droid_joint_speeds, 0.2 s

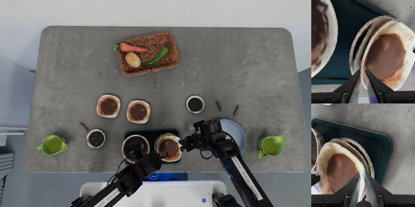R joints 13 89 55 -40 -36 5, 269 -129 74, 4 62 -79, 25 -77 -59, 7. L joints -56 92 59 -27 2 -80, 210 -25 76, 23 -44 -87, 34 -80 49, 8. Camera 303 -6 853, 18 -1 -98, -1 -100 1

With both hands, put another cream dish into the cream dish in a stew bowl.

[0.00, 0.00, 0.00, 0.01, 0.00, 0.00, 1.00, 0.02, -0.02, -0.01, 0.02, -0.02, -0.01, 1.00]
